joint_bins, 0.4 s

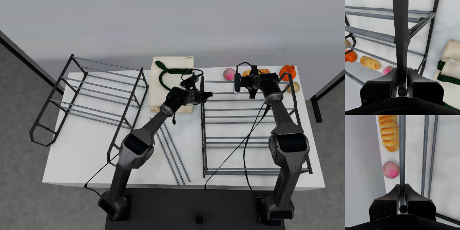R joints 0 127 -106 2 47 -87, 550 -267 193, 50 4 -86, -86 4 -50, 8. L joints -35 136 -121 -11 46 -34, 475 -58 178, 35 -45 -82, 1 88 -48, 13. Camera 18 7 1084, 38 8 -92, 2 -100 -8

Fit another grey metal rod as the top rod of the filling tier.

129 125 136 126 124 125 0 128 128 128 128 128 128 0
